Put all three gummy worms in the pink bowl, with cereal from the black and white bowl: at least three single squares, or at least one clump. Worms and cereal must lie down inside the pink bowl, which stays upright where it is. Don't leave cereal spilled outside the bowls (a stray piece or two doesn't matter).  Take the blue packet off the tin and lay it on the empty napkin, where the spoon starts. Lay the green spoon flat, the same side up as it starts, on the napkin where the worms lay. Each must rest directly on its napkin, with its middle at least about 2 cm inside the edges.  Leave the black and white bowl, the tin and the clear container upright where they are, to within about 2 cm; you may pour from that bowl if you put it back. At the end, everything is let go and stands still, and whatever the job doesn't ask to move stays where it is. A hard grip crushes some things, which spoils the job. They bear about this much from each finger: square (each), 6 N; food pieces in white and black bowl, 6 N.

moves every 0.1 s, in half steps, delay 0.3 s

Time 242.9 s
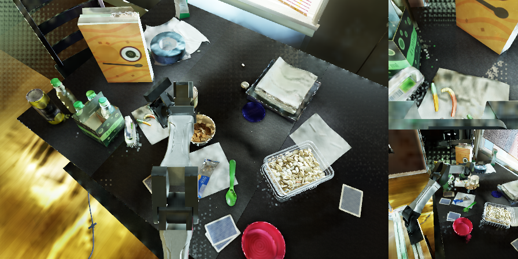C560 R468689374436557551563501578027

R495490511506498500500
R498492508
hold
hold
hold
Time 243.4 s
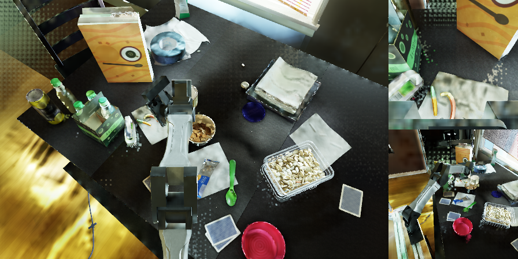C560 R467688376435556552562499579027

R492506506502502501507
R483514514502504501507
R478524516500508500500
R478534516497510501500
R486536517497512501500
R498530518498514499500
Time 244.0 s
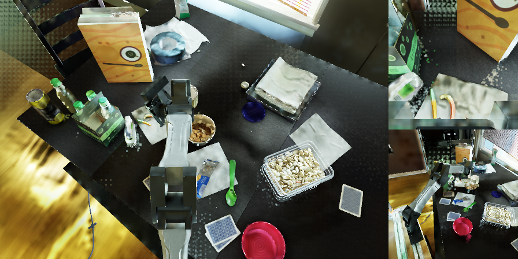C560 R466688376435555552561497579035

R507522517499514497500
R512520514499512497500
R511522512499512497500
R510524509499510497500
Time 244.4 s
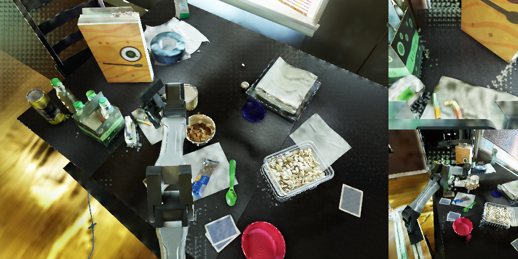C560 R462693377434555552561499579035

R508528507499510497500
R509528505497510497500
R508528500494510498500
R509530497492510498500
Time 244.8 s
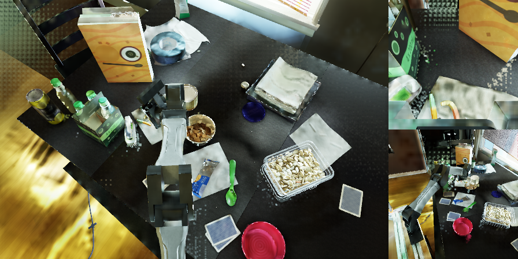C560 R462693378435554553562497579035

R509530497492510498500
R510530495492510498500
R508532494490510497500
R508528494492508498500
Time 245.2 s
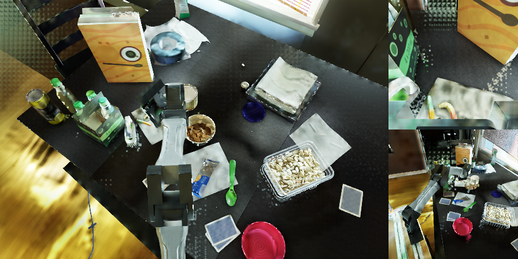C560 R462693379435553554562496578035

R505516497494506498500
R503506499
hold
hold
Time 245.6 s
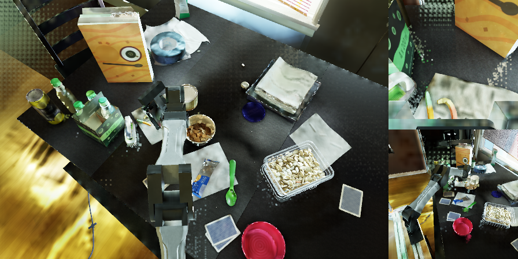C560 R463697379437555555564498576035

hold
R498498499500498500495
R500498500500498500495
R500498500500498500495
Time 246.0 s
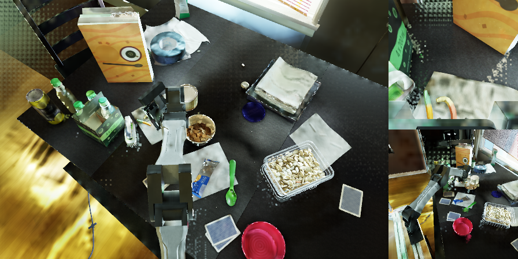C560 R463697378438556555566498575035

R500496500502498501495
R498496499502498501495
R502496501502498501495
R502496501502498501495
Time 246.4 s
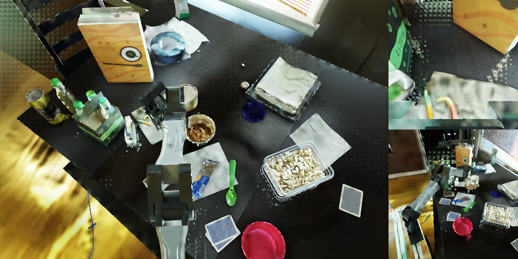C560 R463697378438556555565498576026

R502496501500500500495
R502496501502500501495
R502496501500500500495
R502496501500500500495
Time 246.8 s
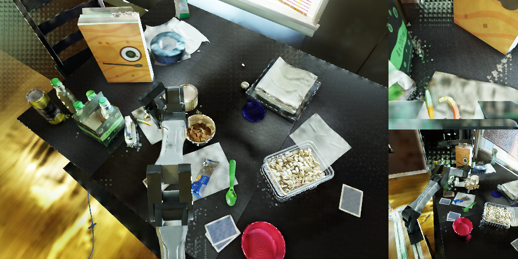C560 R463697378438556555565498576017

R500496500500500500508
hold
hold
hold
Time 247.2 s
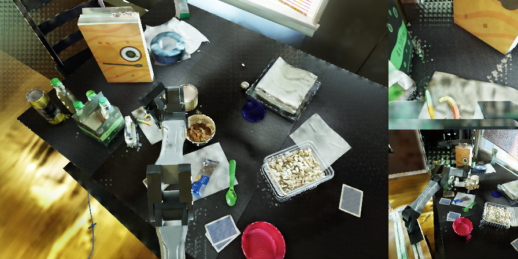C560 R463697378438556555565498576016

hold
R499486502502500501500
R501474504506500502500
R500458506508500500500
R499444510510498501500
R498428512513498500500
R497412516516498501500
R501392511516498501500
R505374506516498501500
R516360490516498501500
R523356474516498501500
R538376453512504502500
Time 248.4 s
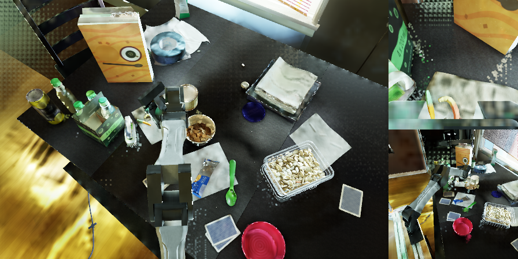C560 R463696378438556555565498576016

R550398442508510500500
R555420440506518502500
R555428444508522502500
R556428448510528501500
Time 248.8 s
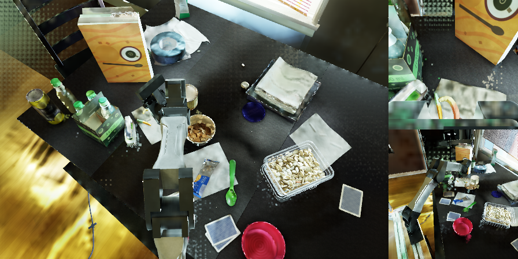C560 R466682373438555557566497575016

R559426453511534499500
R562424455511540499500
R566426456511542499500
R569434454511546499500
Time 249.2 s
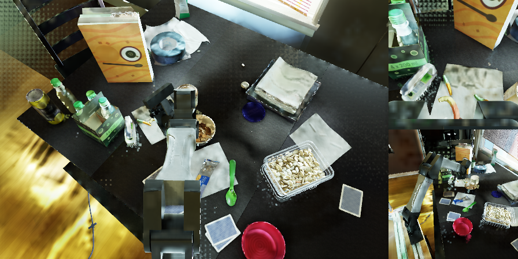C560 R473678360443557559572501569016

R569442453509548499500
R571448449506550500500
R569452446506550500500
R570454444504552499500
